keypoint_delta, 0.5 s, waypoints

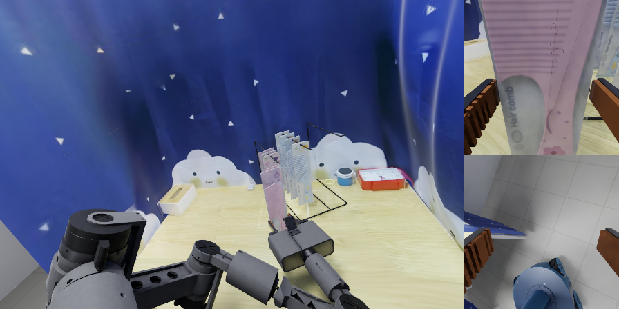R 424 179 -336, 46 83 33, 13 30 -94, 68. L 33 480 521, -27 9 96, 96 4 26, 59. Base. Head 56 32. Camera 596, -10 40 91, 97 24 0

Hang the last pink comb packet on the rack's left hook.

R500501500500499499500499499 L532510526496476498516481507 B500500500 E498500
